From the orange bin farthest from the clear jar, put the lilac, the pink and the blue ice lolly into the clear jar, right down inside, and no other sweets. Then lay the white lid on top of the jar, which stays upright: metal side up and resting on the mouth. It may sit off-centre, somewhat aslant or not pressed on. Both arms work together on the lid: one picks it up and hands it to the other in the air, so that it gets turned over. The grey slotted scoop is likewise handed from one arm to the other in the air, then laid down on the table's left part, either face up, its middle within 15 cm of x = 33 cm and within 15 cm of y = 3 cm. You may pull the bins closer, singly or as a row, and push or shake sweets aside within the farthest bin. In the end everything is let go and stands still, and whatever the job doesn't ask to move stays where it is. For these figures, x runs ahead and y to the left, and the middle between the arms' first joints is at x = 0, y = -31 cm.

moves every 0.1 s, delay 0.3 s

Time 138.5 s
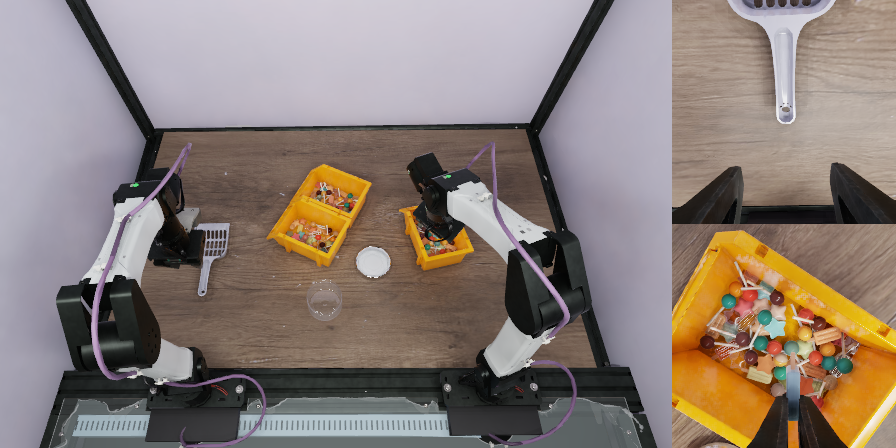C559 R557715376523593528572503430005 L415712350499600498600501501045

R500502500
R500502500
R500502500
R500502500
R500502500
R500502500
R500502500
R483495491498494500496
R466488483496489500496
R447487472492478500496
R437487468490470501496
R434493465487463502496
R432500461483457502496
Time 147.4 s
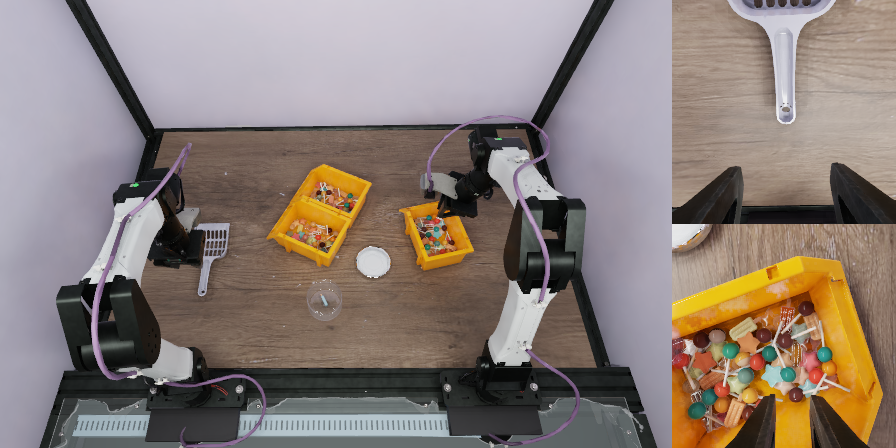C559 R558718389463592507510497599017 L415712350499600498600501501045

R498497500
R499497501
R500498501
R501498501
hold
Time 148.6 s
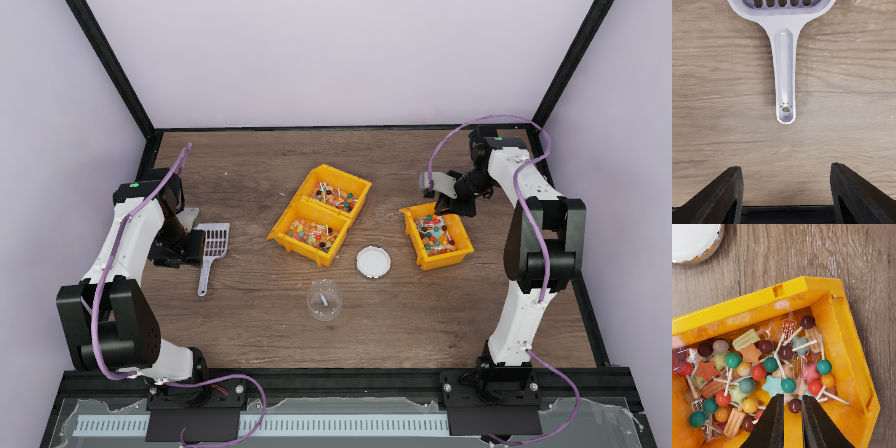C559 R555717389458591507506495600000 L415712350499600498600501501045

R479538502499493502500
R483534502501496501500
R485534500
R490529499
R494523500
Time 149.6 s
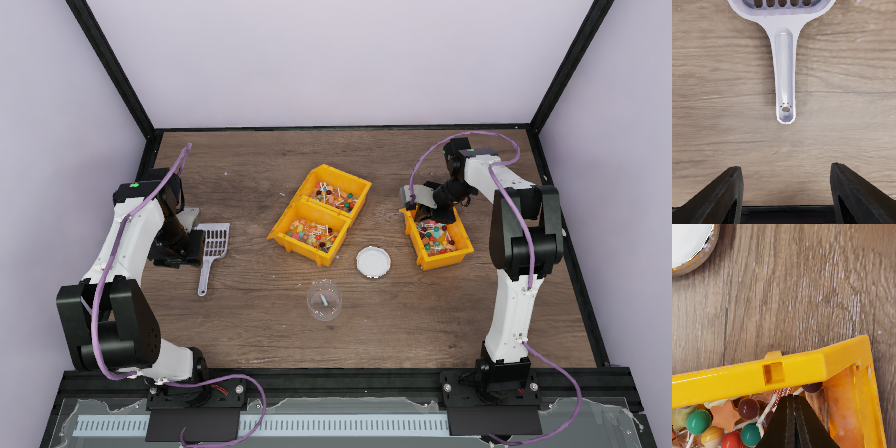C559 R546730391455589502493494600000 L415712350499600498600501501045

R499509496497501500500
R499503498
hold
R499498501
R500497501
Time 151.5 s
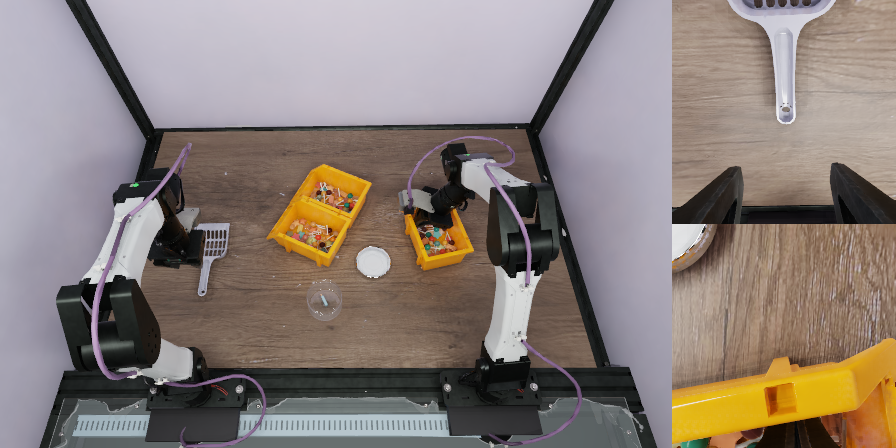C559 R545736390455589499494498600000 L415712350499600498600501501045

R500508499
R500508498
R500508498
R500508498
R500506498
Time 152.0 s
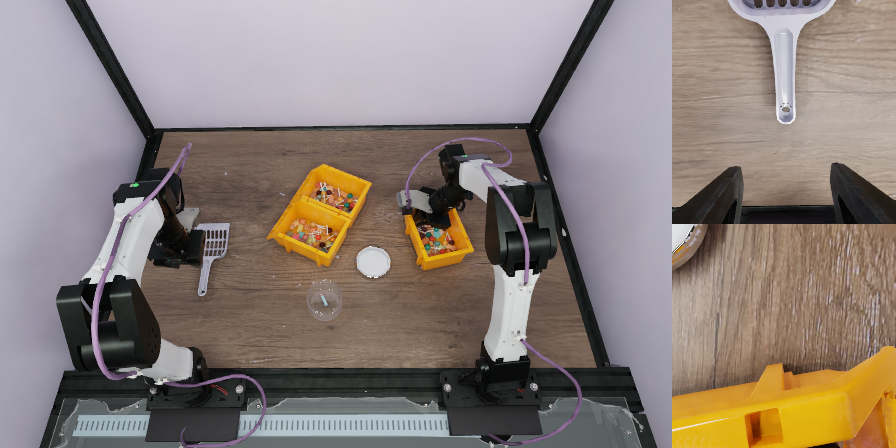C559 R544736391455589499494497600000 L415712350499600498600501501045

R500503499
hold
hold
R500501499500500500518
R500502499500500500518
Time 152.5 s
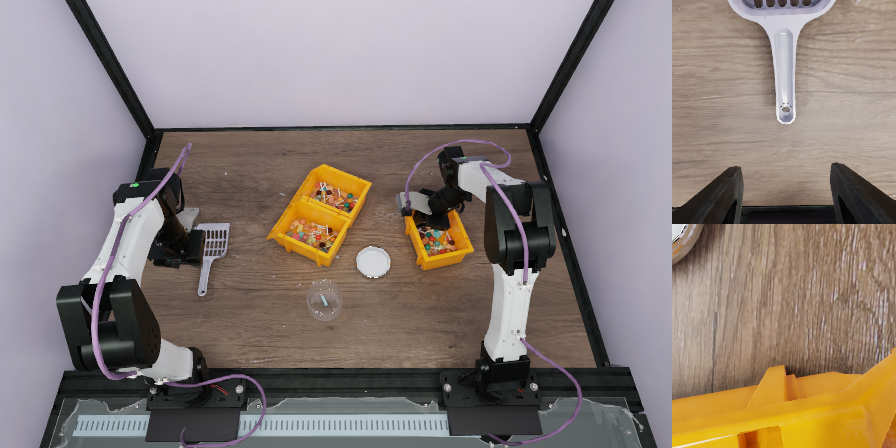C559 R544738390455589498494499600000 L415712350499600498600501501045

R501504499500500500515
R502506497
R502508495
R503510494
R503510494
R504510494
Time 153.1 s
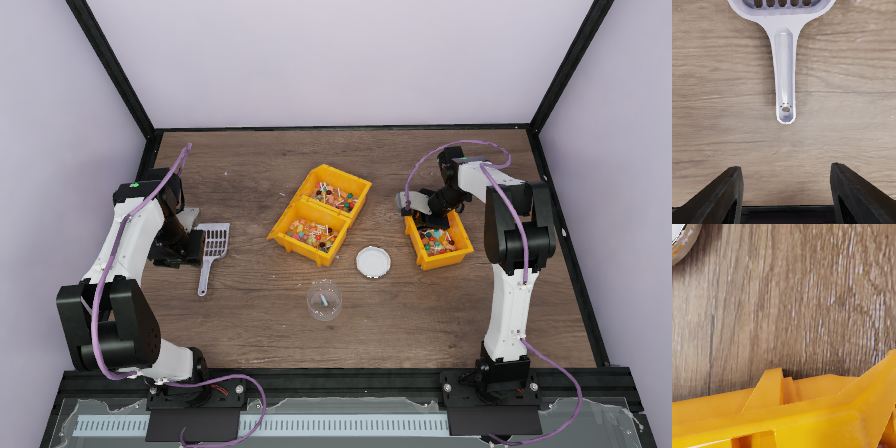C559 R544738391453588499494498600016 L415712350499600498600501501045

R504510494498500497500
R504510494497500497500
R504510494497500497500
R504510495497500497500
R504510495497500497500
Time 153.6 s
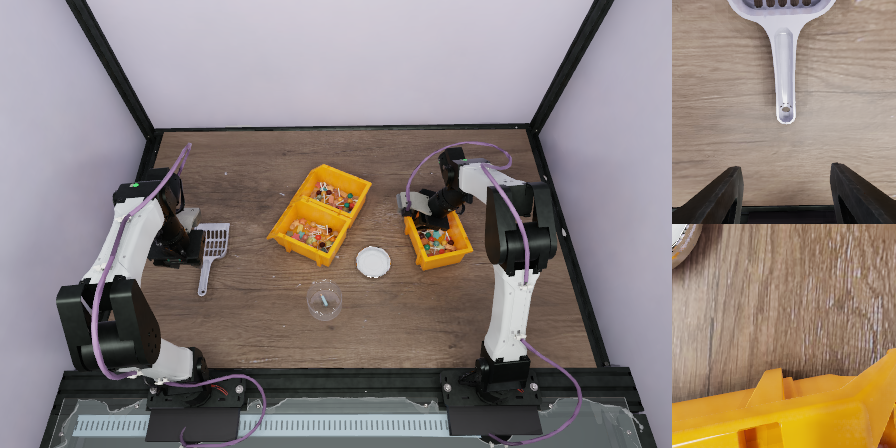C559 R544738391452588500494496600016 L415712350499600498600501501045

R504510494497500497500
R504510494497500497500
R504510494497499497500
R504510494497500497500
R504510494497500497500
R504510494497500497500
R504510494497499497483
R504510494497499497483
R504510496498500497491
R505510496498500496500
R505510496498500496500
R505509496498500496500
R505509496498500497500
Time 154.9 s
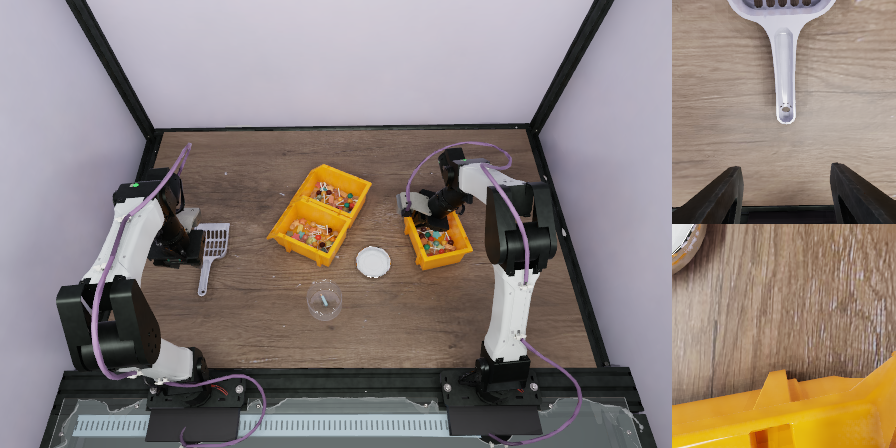C559 R543738390451587500494497600000 L415712350499600498600501501045

R504509496498500497500
R504509496498500497500
R505509496498500497500
R505509496498500496500
R505509496498500496500
R505509496498500496500
R504509496498500497500
R504509496498500497500
R504509496498500497500
R505509496498500497500
R505509496498500497500
R505509496498500496500
R504503497498500496500
R503497498498500496500
R503491499498500497500
R504485500498500497500
R507480501499500497500
R509474501
R510470503
R511466505
R513463506503500500500
R515460506504500500500
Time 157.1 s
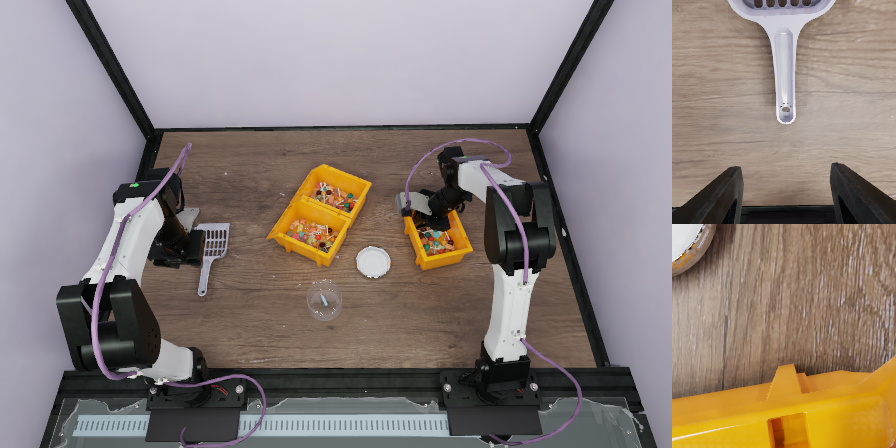C559 R544736389455589495494502600000 L415712350499600498600501501045

R512464506505499500500
R509469505505499500500
R505472505506499501500
R504472506506499501500
R504472508507499501500
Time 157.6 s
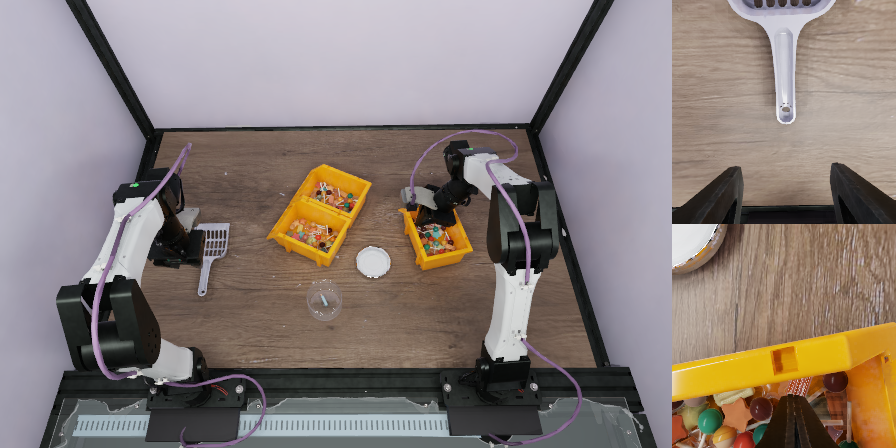C559 R547733388455589493494505600000 L415712350499600498600501501045

R504472508507499501500
R504474508507499501500
R503481505505500501500
R501492502
hold
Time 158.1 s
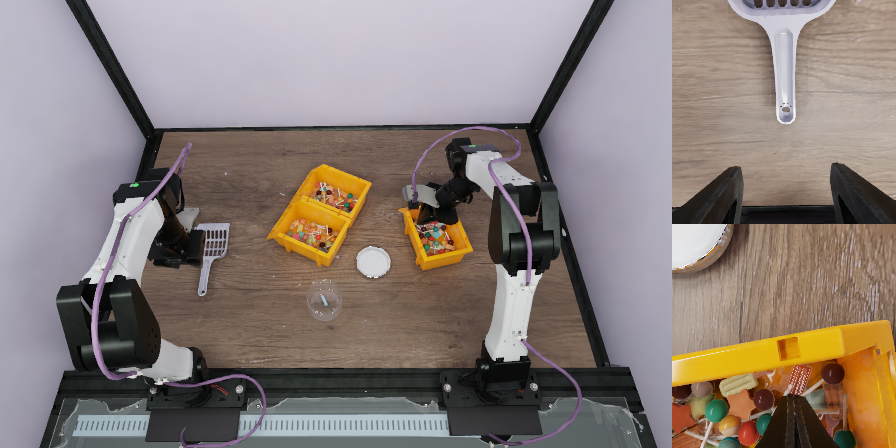C559 R548727390455589498494500600000 L415712350499600498600501501045

R498505499
R498505499
R498505499
R498505499
R498505499
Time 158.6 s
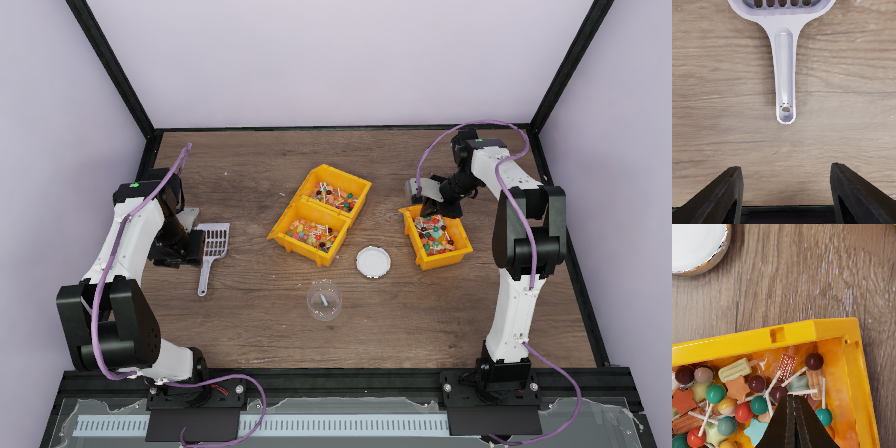C559 R548725390455589499494498600000 L415712350499600498600501501045

R499505499
R499505499
R499504498
R499504498
R499502499
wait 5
R499501499495512501500
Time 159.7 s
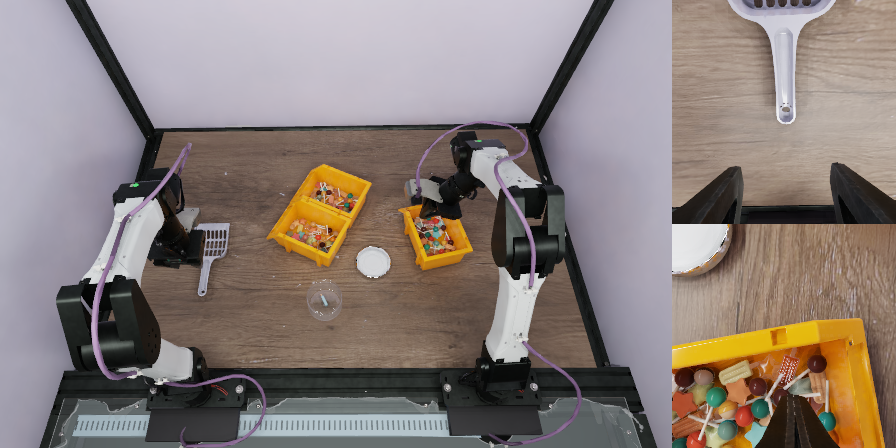C559 R548726390454589498494499600000 L415712350499600498600501501045

R498501498490523502500
R497502498486534504500
R497499501485540504500
R497495505486543504500
R497489508487545504500
R497485510489546504500
R497484510489546504500
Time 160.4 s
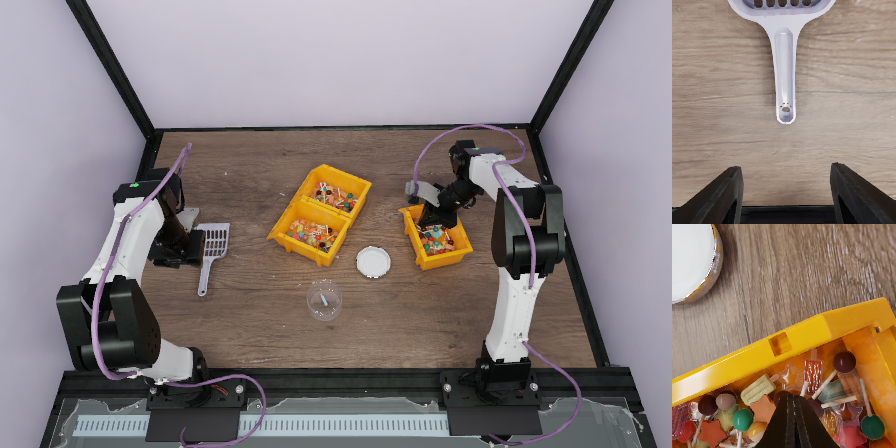C559 R547731386452587495530522593000 L415712350499600498600501501045

R497485511489546504500
R497486511489546504500
R496489512490542504500
R495491512492539504500
R493495514496529503500
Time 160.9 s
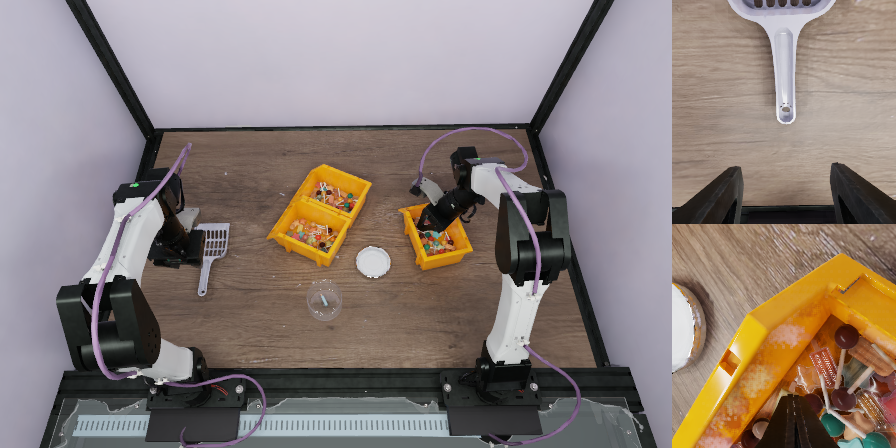C559 R547731385450587503571539559000 L415712350499600498600501501045

R490499513499522502500
R490501514503513501500
R492504514505508500500
R495501514506505499500
R498498513506503499500
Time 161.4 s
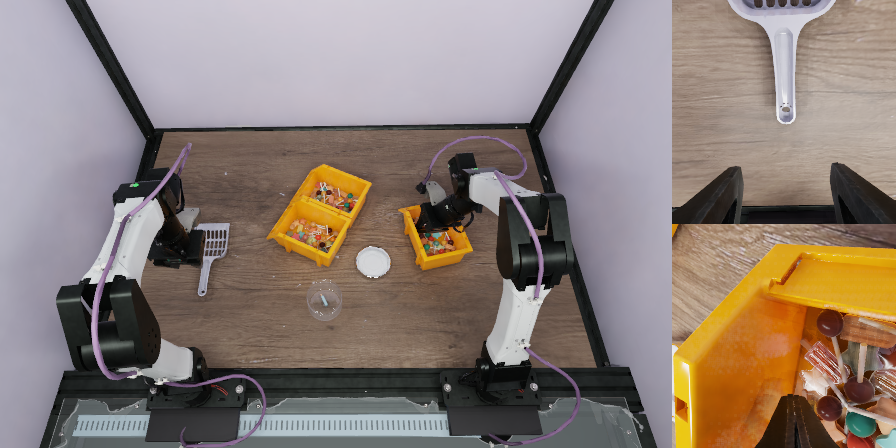C559 R544734385450586508583546531000 L415712350499600498600501501045

R499497512506502499500
R500497510505501498500
R500498509505501498500
R500498508504501498500
R501498507504501498500
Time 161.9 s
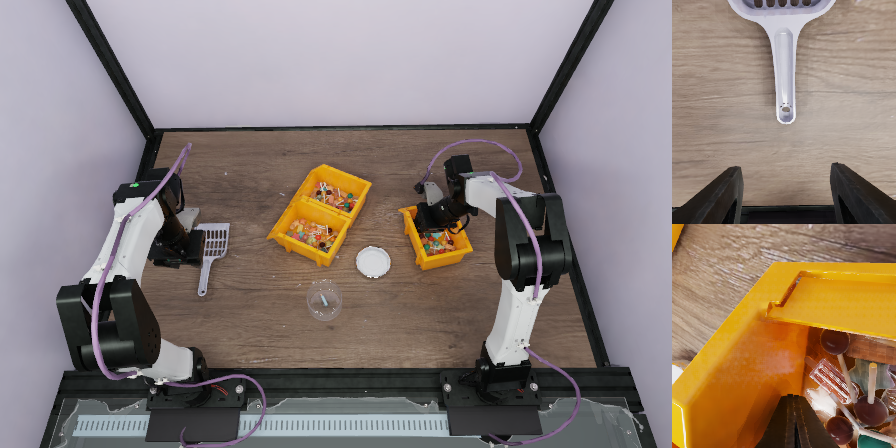C559 R543735386449586511584546529000 L415712350499600498600501501045

R502498505503501498500
R502498503
R501498502
R501497501
R500497500
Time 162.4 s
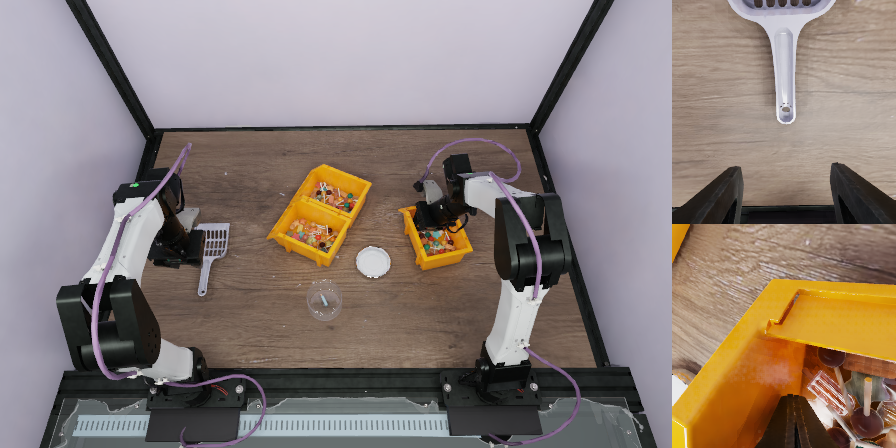C559 R543735388451586513585544530000 L415712350499600498600501501045

R500497500
R500497500
R500496500
R500496500
R500497500
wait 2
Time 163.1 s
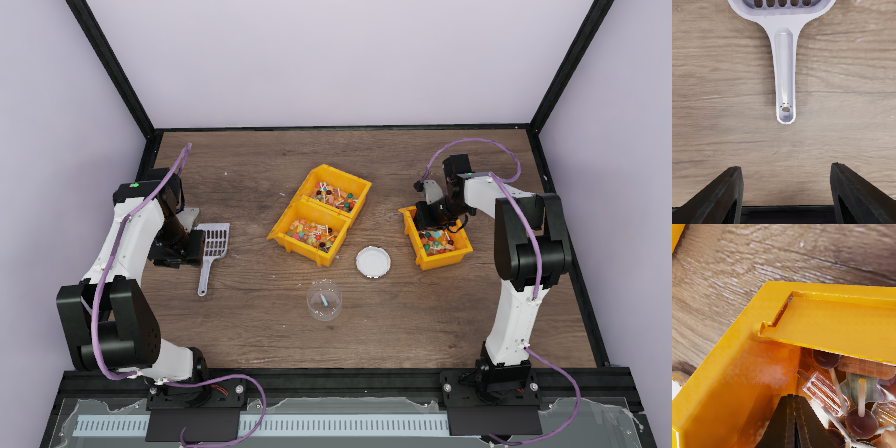C559 R544735388451586514585543530000 L415712350499600498600501501045

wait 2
R499504501
R499508502500499501500
R499511502
R499513503
R499515502
R498517501
R499518500
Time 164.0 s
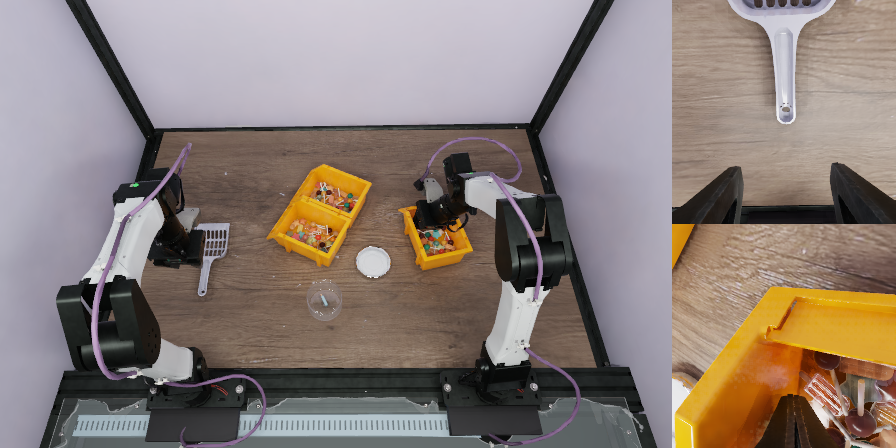C559 R543734389451586515585543531000 L415712350499600498600501501045

R499518499
R499515498
R499513497
R500513495
R501512493
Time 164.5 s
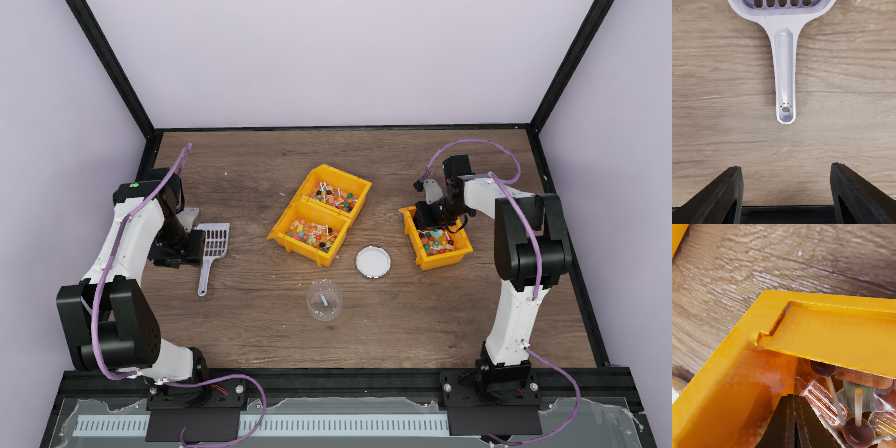C559 R543736389451586516585543531000 L415712350499600498600501501045

R502510493
R502508493
R501504497
hold
R500499503
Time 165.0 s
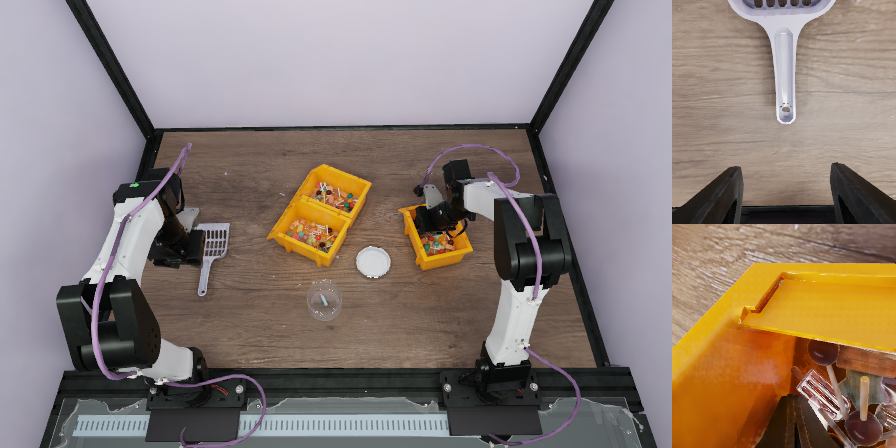C559 R544739386451586514585544530000 L415712350499600498600501501045

R500499503
R500499503
R500499502
hold
hold
hold
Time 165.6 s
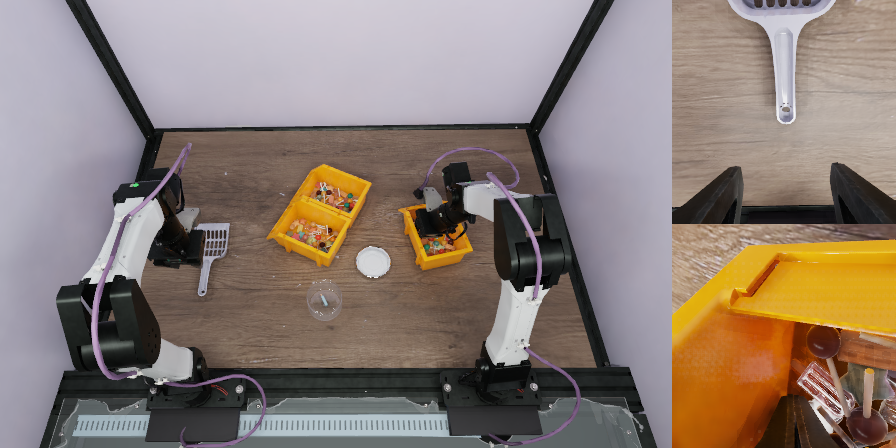C559 R544739386451586514585543530000 L415712350499600498600501501045

hold
hold
hold
hold
hold
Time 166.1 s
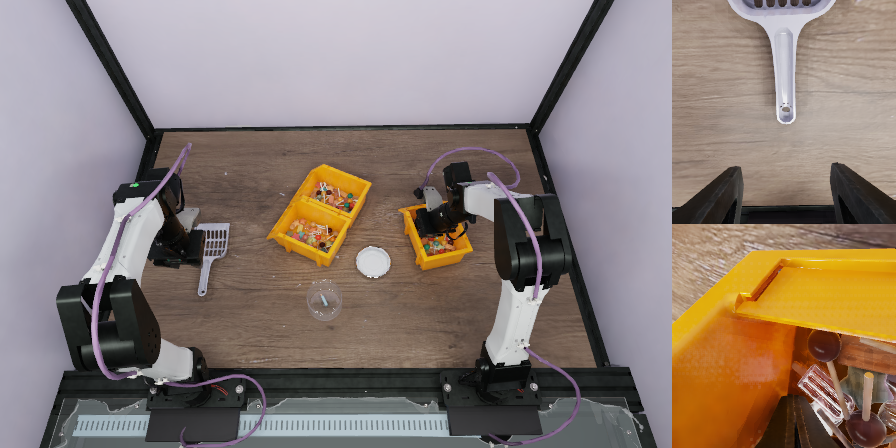C559 R544739386450586514584544531000 L415712350499600498600501501045

R500494500
R500488501
R502481501
R503475502501499499500
R506470505503494499500
R507468506505490498500
R508472505507480497500
R507476502509473496500
R504483499512465495500
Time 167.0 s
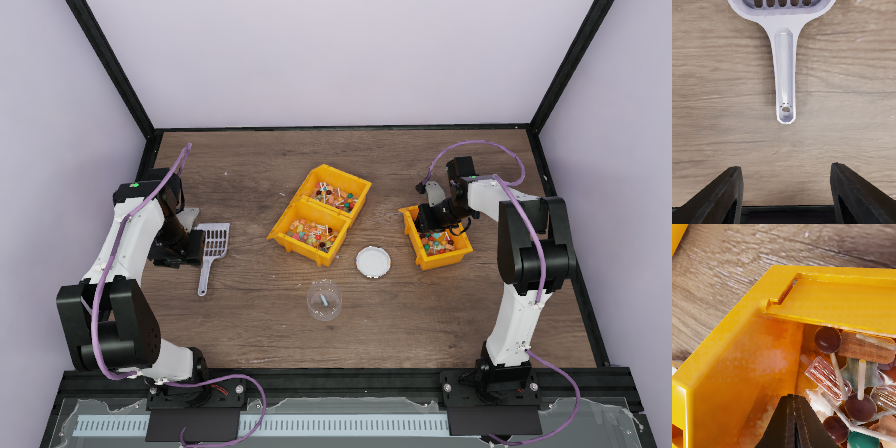C559 R545731388450585516583542537000 L415712350499600498600501501045

R502492497513459495500
R501500494513455494500
R501506494513453493500
R501508493514452493500
R501507493514452493500
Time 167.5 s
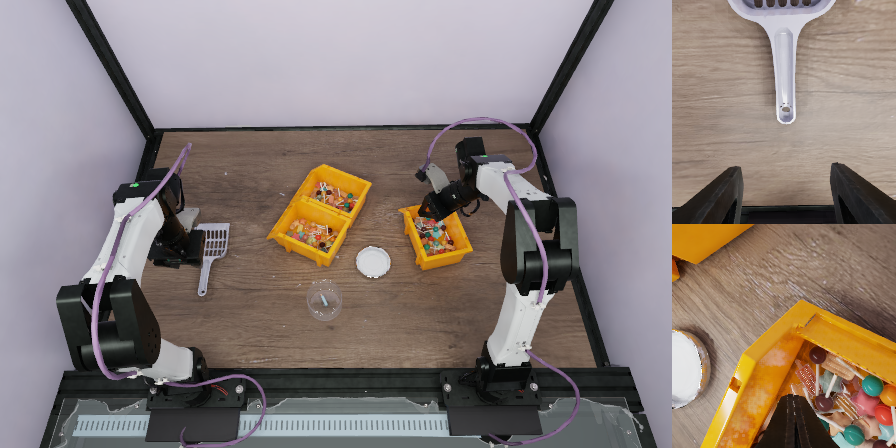C559 R547723391449585512561526575000 L415712350499600498600501501045

R502507494514453493500
R502508495514455493500
R502513494510462493500
R502518493507469493500
R502517493502479494500
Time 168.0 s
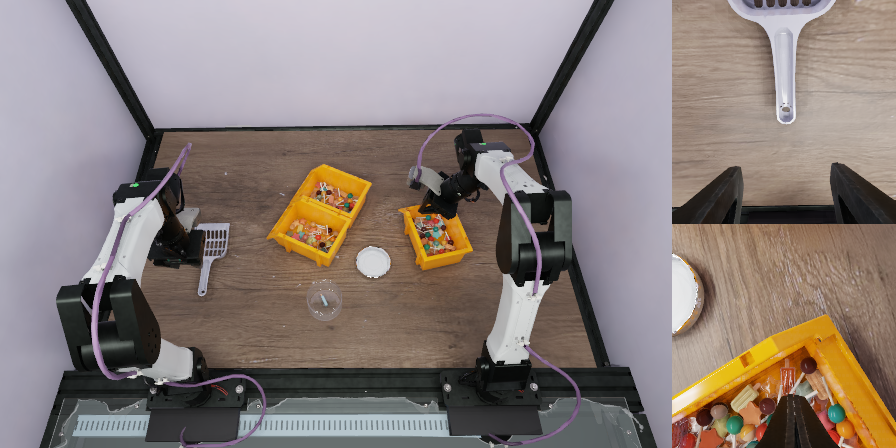C559 R547722392450586506519505598000 L415712350499600498600501501045

R502515493499487495500
R501511494497493496500
R501509495496496496500
R501509495496498497500
R501509495495498497500
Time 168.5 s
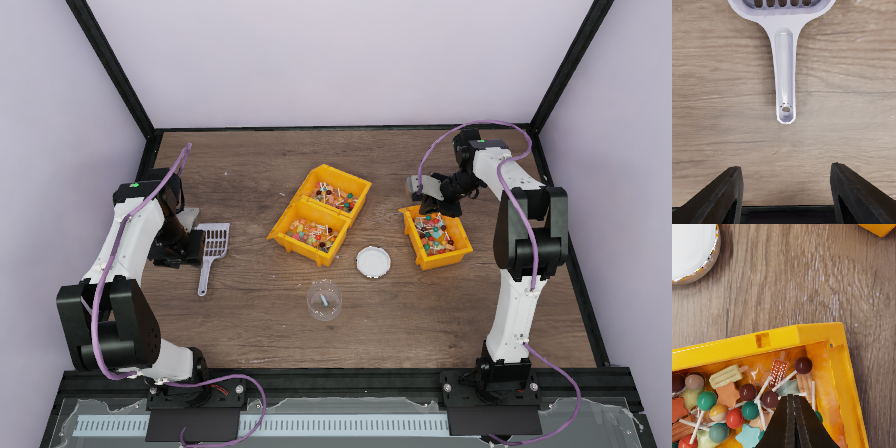C559 R548724392452588502494494600000 L415712350499600498600501501045

R500509495495499497500
R499507496496499498500
R499503496
hold
hold
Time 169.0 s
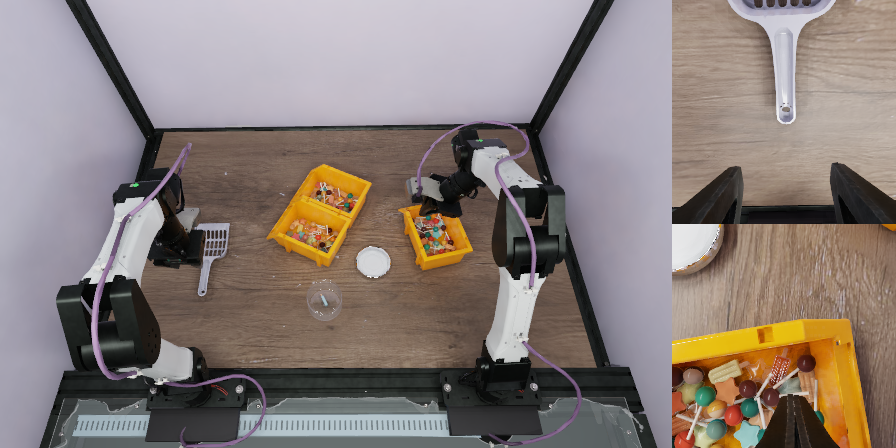C559 R548726391454589498492498600000 L415712350499600498600501501045

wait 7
R498506500
R495513499
R494519498
R492523498
R490522500
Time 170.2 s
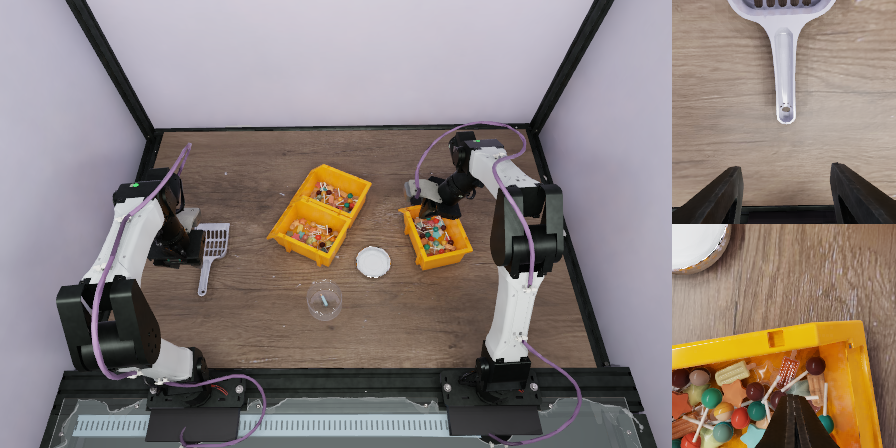C559 R548728390454589498492499600000 L415712350499600498600501501045

R490521501
R491521501
R492522500
R493521500
R493520499
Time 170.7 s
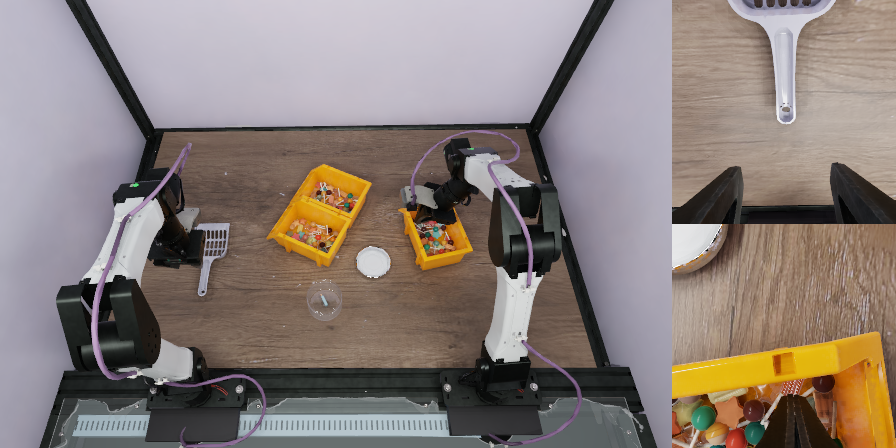C559 R546732390454589498491497600000 L415712350499600498600501501045

R494516499
R496513499
R497511499
R498511498
R498510498
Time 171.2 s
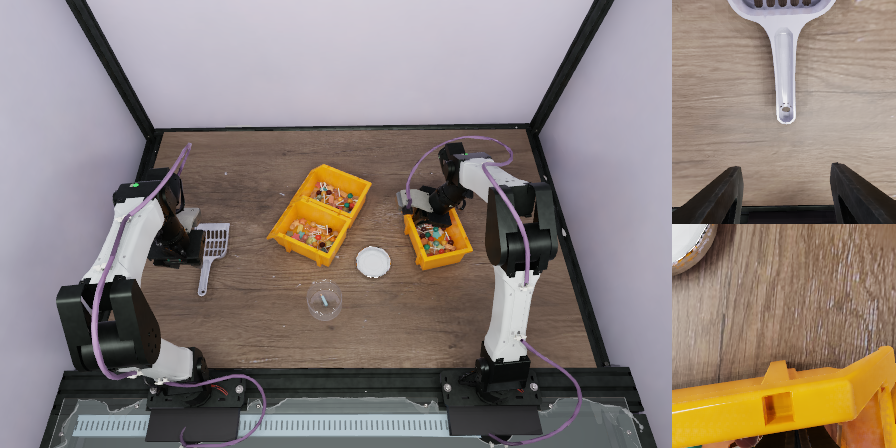C559 R544735390454589499491496600000 L415712350499600498600501501045

R498511498
R498510497
R498506498
R499502499
hold
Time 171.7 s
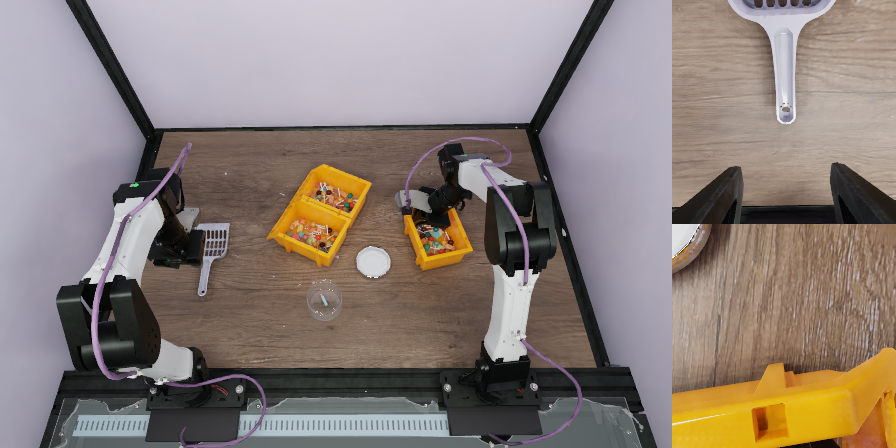C559 R544737390454589498492498600000 L415712350499600498600501501045

hold
hold
hold
R500499500500499500517
R500500500500499500517
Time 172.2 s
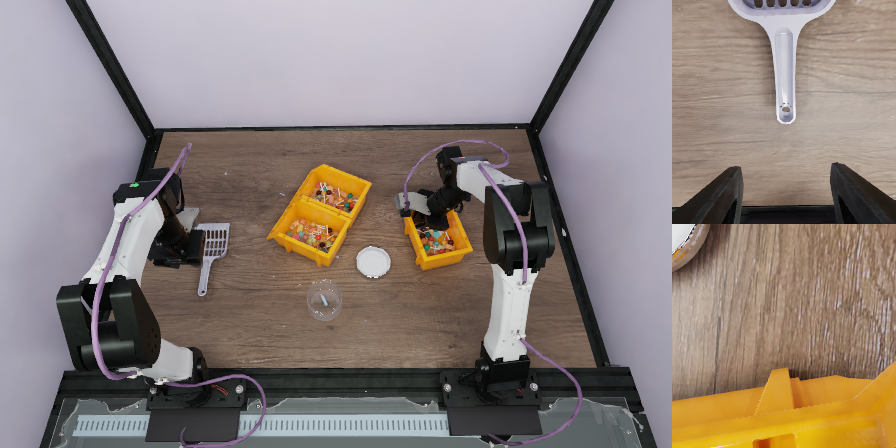C559 R543738390454589498492498600000 L415712350499600498600501501045

R500502499500499500515
R500503499
R500506498
R501508496
R501508496
R501507496
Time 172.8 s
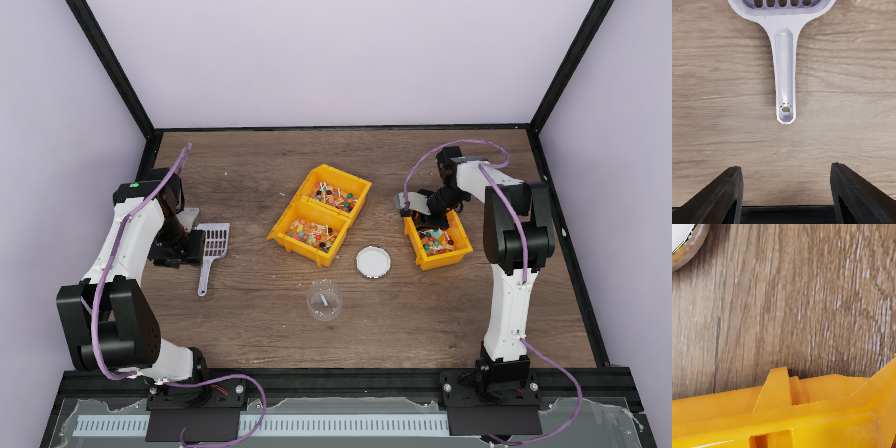C559 R543738390454589498492498600016 L415712350499600498600501501045

R501507496
R501507496
R501507496
R501507496
R501507496
R501507496
R501507496
R501507496
R501507496
R501507496
R501507496
R501507496499499500484
R501507496499499500484
R502508496499499499491
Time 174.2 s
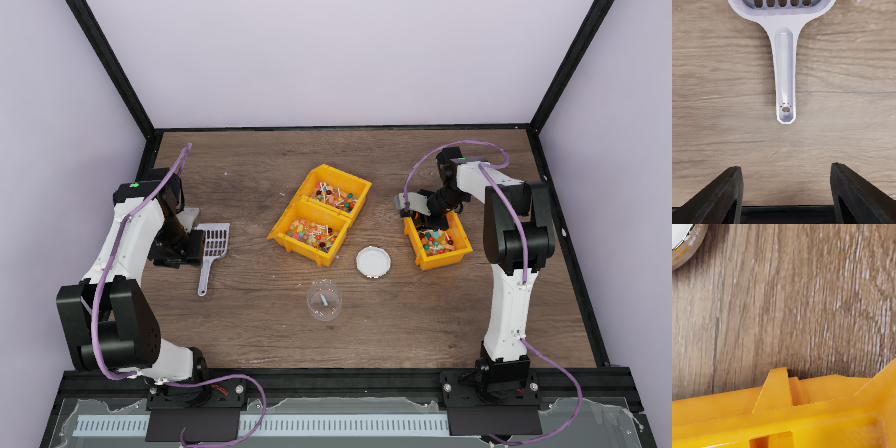C559 R543738390454589498492498600016 L415712350499600498600501501045

R503507496
R503507496
R503507496
R503507496
R503507496
R503507496
R503507496
R503507496
R503507496
R503507496
R503507496
R503507496
R503507496
R503507496
R503507496
R503507496
R503499497
R502492499
R504485499
R506478500
R509472501
R512467503
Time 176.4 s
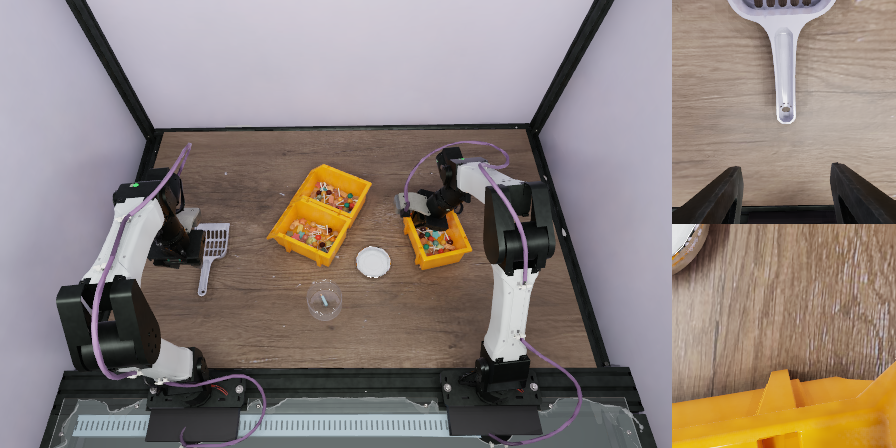C559 R543738390453588498492498600000 L415712350499600498600501501045

R514464503
R516461503
R514465503503500499500
R509470502504500500500
R505475502504500500500
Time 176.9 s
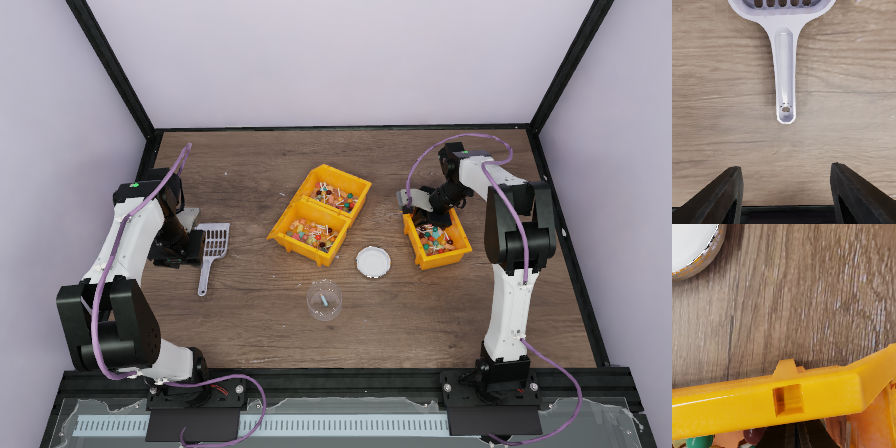C559 R546733390454589495492501600000 L415712350499600498600501501045

R504477503504500500500
R504478503504500500500
R504478503504500500500
R504480504505500500500
R503485505504500500500
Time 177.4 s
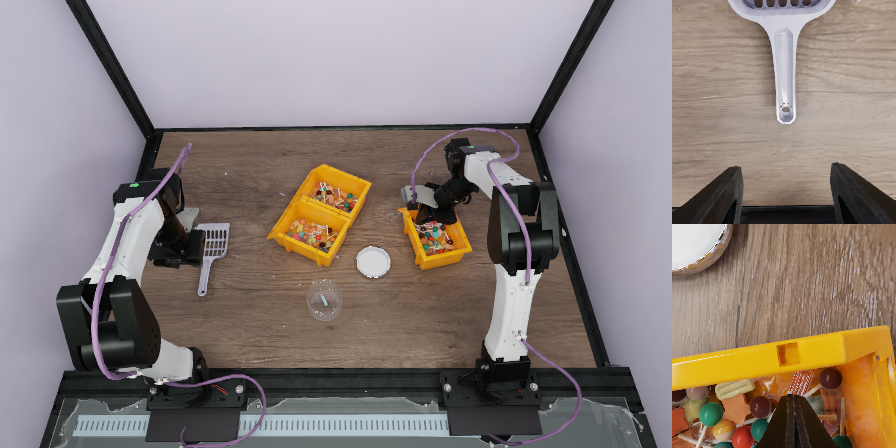C559 R547730389454589495492502600000 L415712350499600498600501501045

R502493503
hold
R500505499
R500506499
R500506499
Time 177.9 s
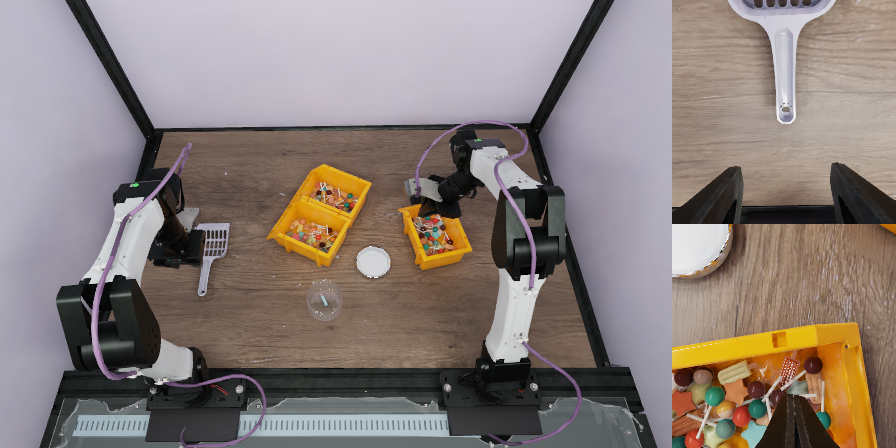C559 R548724391454589499491497600000 L415712350499600498600501501045

R500505499
R500505499
R500505499
R500505498
R500505498
R500505498
R499506499496513498514
R499506500494526497510
R498504502493537496508
R498495509495544495500
R495485516499547495500
R494482519500549494500
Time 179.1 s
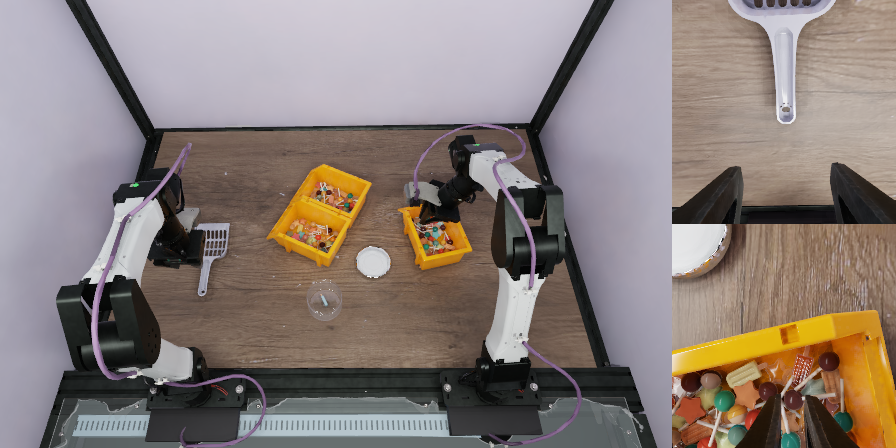C559 R549731387458591497512509599010 L415712350499600498600501501045

R495486517500546495500
R496491516499543495500
R497496515501534497500
R497498515503526498500
R496500515505517499500
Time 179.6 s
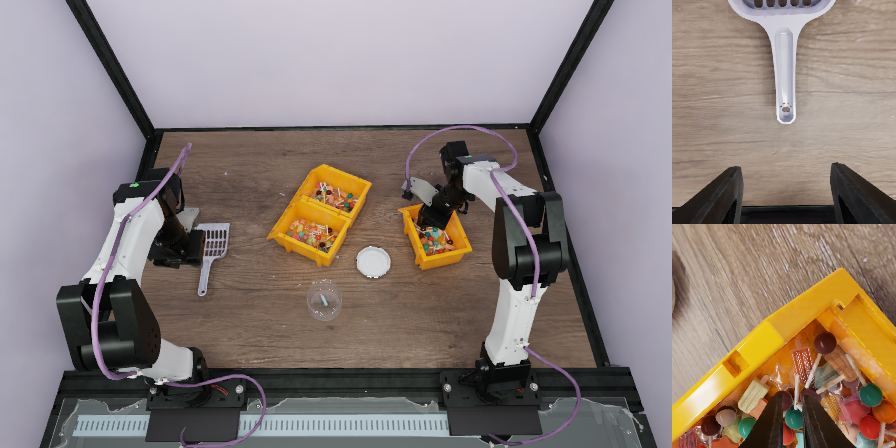C559 R548731388468594509558512580010 L415712350499600498600501501045

R495502515506511500500
R494499514506506500500
R494498512506504501500
R495497510505502501500
R495497508504502500500
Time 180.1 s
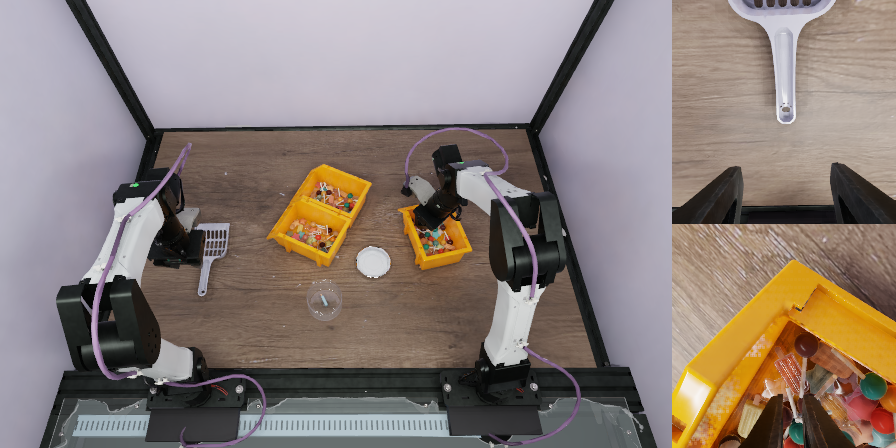C559 R548734390472595513571511569010 L415712350499600498600501501045

R495496507504501500500
R496496507504501500500
R496496507504501501500
R498497505
R499497503
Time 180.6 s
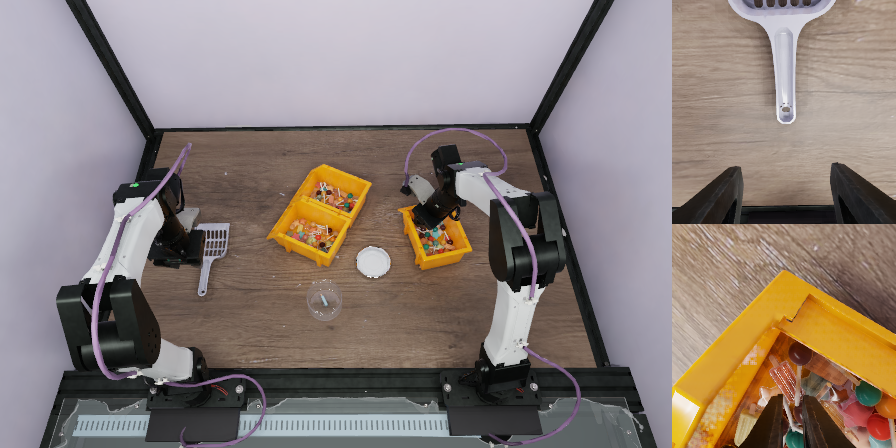C559 R547734391472595515572510569010 L415712350499600498600501501045

R499497501
R500496501
R500497500
R500497500
R500497500
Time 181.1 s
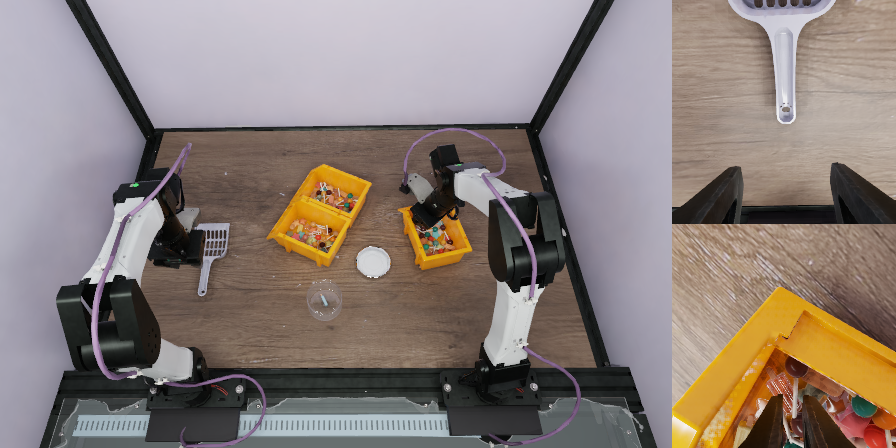C559 R547734392472594517573509568010 L415712350499600498600501501045

R500497500
R500497500
R500497500
R500497500
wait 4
R499502500
